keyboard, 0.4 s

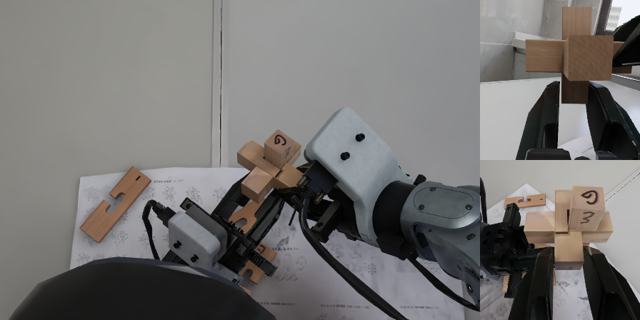R 51 585 193, -66 63 42, 62 13 77, 19. L 34 617 210, 62 -25 75, 74 -14 -66, 19. Camera 737, 0 94 35, 100 0 0

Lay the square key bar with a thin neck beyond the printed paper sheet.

R> a1 r9 w2 e1 x19 L> w1 q1 x19
